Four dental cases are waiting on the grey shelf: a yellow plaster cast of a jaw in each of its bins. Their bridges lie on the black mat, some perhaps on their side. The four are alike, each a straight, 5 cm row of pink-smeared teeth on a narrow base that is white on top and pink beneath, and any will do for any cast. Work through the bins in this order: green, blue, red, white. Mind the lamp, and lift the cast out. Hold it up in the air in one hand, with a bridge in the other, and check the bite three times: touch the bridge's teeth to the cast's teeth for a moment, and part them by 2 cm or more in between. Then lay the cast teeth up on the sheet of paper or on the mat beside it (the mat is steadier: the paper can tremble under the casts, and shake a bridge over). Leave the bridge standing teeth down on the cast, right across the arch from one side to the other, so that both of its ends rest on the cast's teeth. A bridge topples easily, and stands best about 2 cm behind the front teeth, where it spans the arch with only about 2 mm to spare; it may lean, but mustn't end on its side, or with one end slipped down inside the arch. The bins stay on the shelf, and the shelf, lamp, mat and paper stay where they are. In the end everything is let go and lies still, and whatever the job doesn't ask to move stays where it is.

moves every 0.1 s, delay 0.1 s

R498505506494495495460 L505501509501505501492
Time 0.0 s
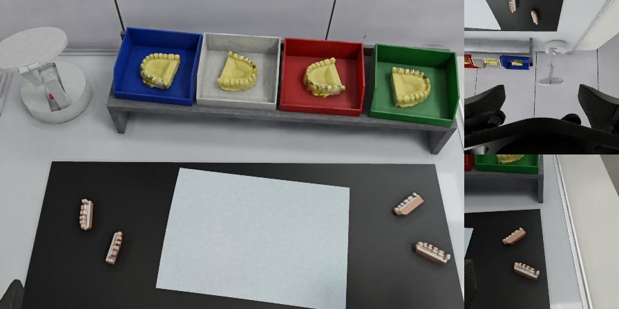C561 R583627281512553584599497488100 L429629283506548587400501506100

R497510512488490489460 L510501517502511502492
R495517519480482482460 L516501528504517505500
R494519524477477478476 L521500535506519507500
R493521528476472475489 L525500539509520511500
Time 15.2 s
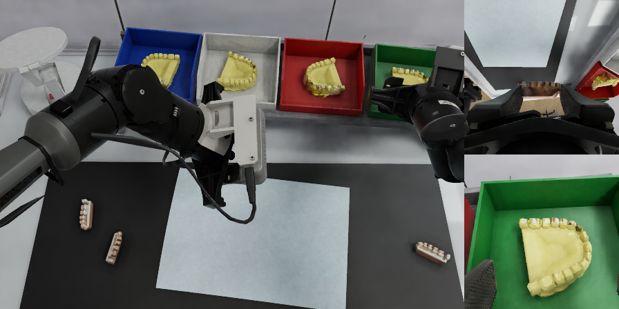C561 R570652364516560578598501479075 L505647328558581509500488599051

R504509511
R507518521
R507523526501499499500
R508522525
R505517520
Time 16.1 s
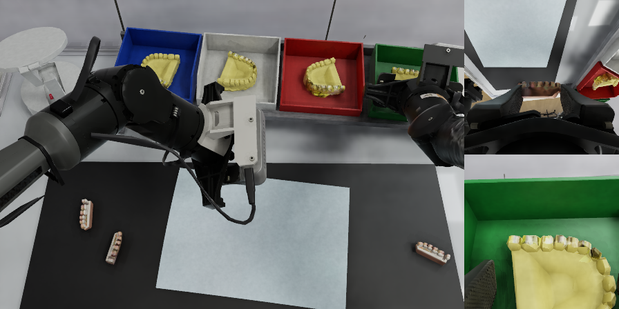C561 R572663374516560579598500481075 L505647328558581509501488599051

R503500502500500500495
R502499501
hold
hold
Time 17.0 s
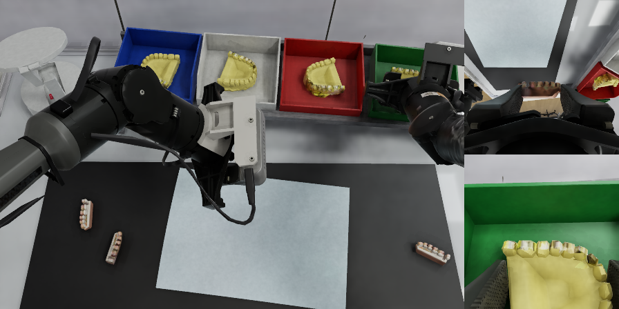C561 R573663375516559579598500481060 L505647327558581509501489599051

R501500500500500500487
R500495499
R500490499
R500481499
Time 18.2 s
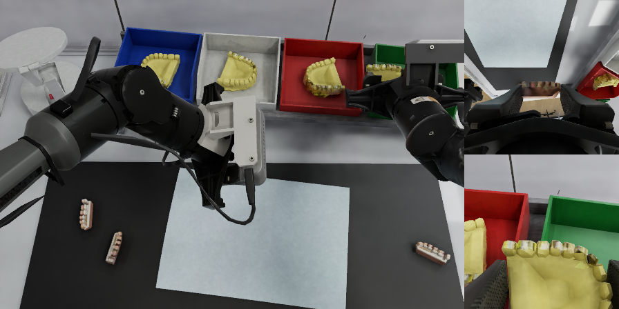C561 R554649364497553585600496506060 L505647327558581509501489599051

R439500459507469493490
R437507455506466494490
R436511452505465494490
R436514449504464497490
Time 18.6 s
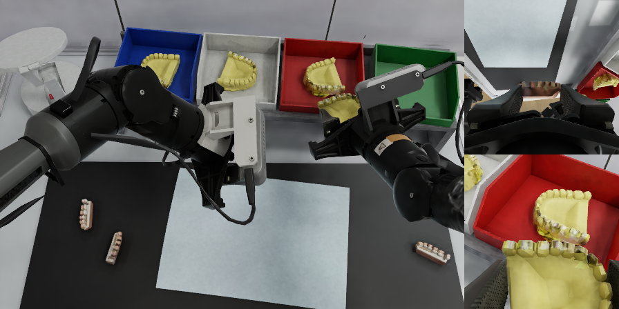C561 R535653350471551581590487541060 L505647327558581509501489599051

R437515447502464498490
R440515447500465501490
R444518447497466502490
R451516451495471504490
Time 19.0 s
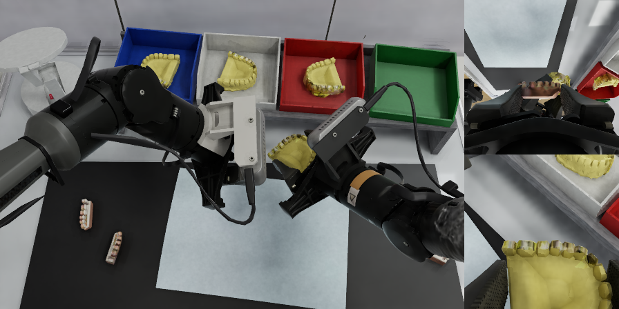C561 R516658335443551564568485572060 L505647327558581509501489599051

R457513455494475505490
R473507470495485504490
R486503482497492503490
R494500491499497502490
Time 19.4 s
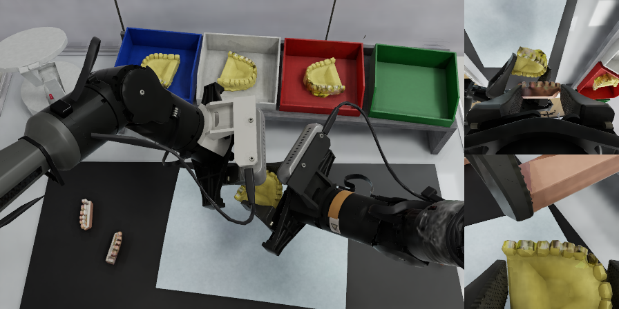C561 R506662325430553548552491585060 L505647327558581509501489599051

R496499495
R497499496
R497499496
R497499496
R497499496
R497498496
R497498496
R497499496
R498499496
R498498496
R497498496
R498498496 L500514501500496500490
R498499496 L500528502499491499490
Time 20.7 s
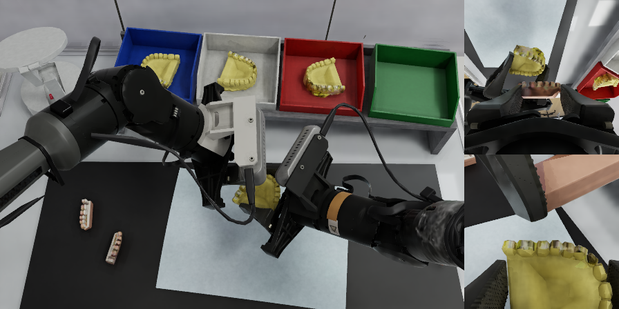C561 R506662325430552548552491585060 L505648327557582509501489599051

R498499496 L499534505498489499490
R498498496 L502532506499488498490
R497498496 L503527505499490499490
R498499496 L503524504499491499490
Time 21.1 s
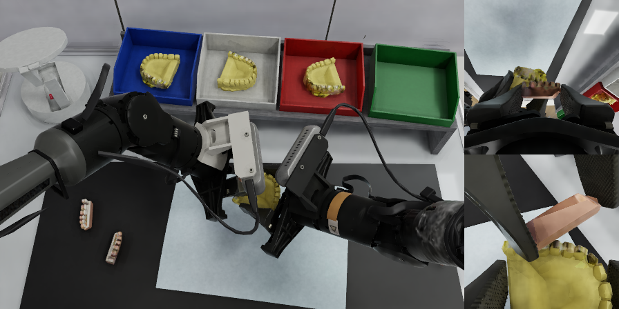C561 R506662325430553548552491585060 L504658328557581514489491599051

R497497497 L503516504500494499490
R496494497501499503490 L502513503500497500490
R495491498501499504490 L501510503
R494490498502499504490 L501509503
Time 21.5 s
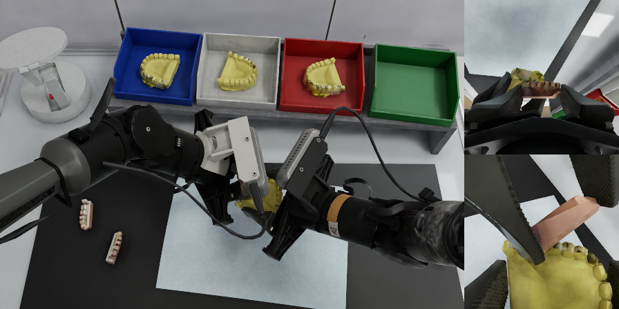C561 R507664324431555547552492585060 L504660328557580516484492598051

R494490498502499504490 L501486499
R494490498502499504490 L501464496
R494490498502498504490 L502452494
R495491498501499503490 L503444493
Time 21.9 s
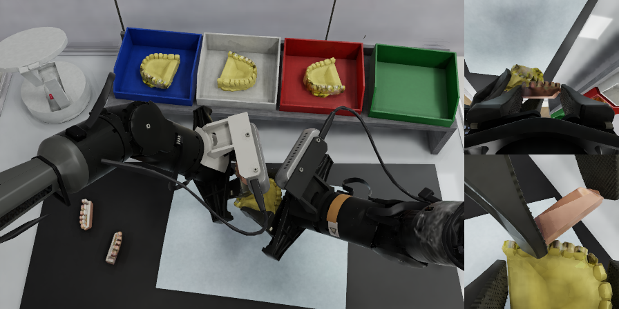C561 R506663324431554547552492585060 L504653327556582516484492598051

R496492498501499503490 L503462495
R497492499501500503490 L502480497
R497492499501499503490 L501509502
R497492499501499503490 L502528505
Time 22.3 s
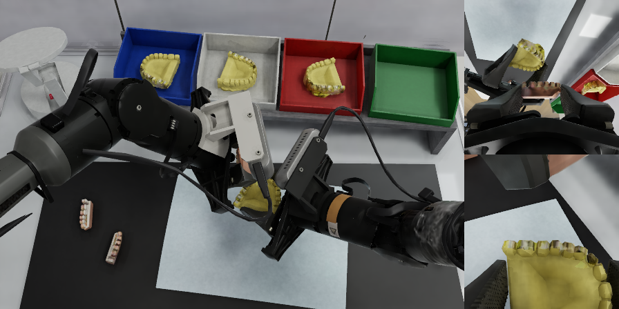C561 R506663324430554547551492585060 L504645326556582515483493598051

R497492499501500503490 L502538507
R496492499502500503490 L501542509
R497492500502500503490 L501535509
R497492500502500503490 L501528509
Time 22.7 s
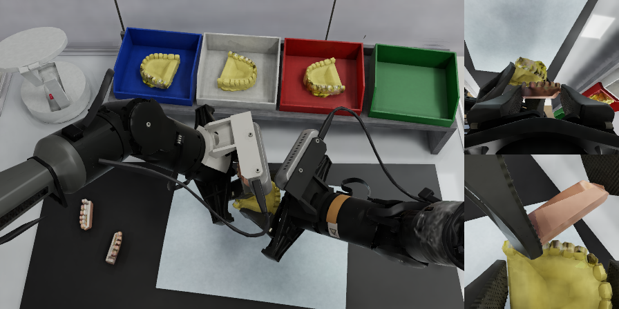C561 R506663324430554547551492586060 L504658327556582514486492599051

R497492500501500503490 L502517508
R496491499502500503490 L501510506
R495490499502499504490 L499509505
R494489499502499504490 L498509505
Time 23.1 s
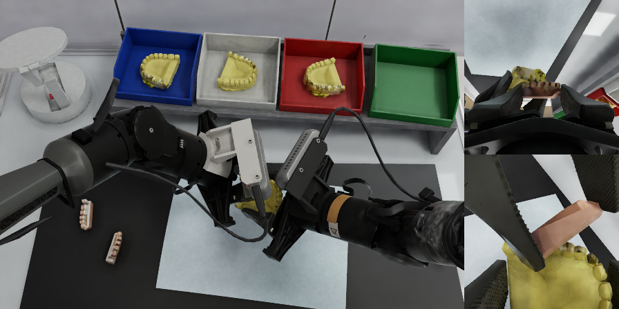C561 R507664324431556547552492585060 L505660327557581515486492599051

R494489498502499504490 L499486501
R494489499502499504490 L499464497
R494489499502499504490 L499452495
R495490499502499504490 L501444494
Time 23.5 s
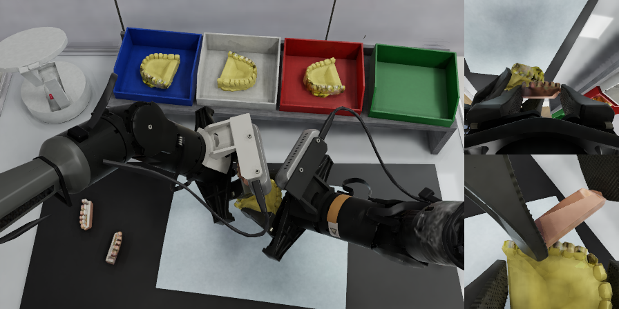C561 R507664324431555547552492585060 L504653327556582515484492598051

R495490499502499504490 L502462496
R496491499502499504490 L502480497
R496492499501500503490 L502509502
R497493499 L502528505
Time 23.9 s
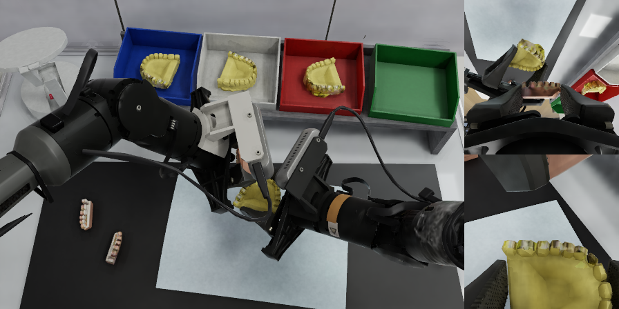C561 R506663324430554547551492585060 L504645326556582516483493598051

R497493499 L502538507
R497493499 L501542509
R497493499 L501535509
R497493499 L501528509
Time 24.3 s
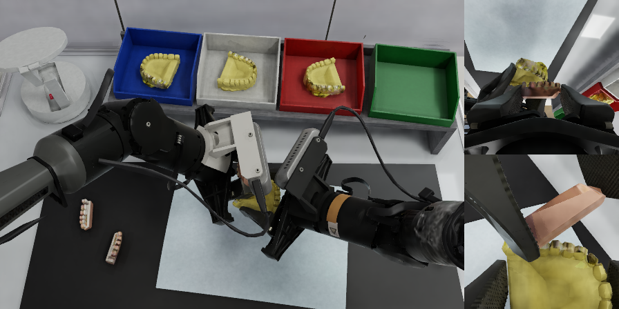C561 R506663324430554547551492585060 L504658327556582514486493599051

R497493499 L501517508
R496491499502499503490 L500511506
R495490499502499504490 L499509506
R494489499503499504490 L499508505
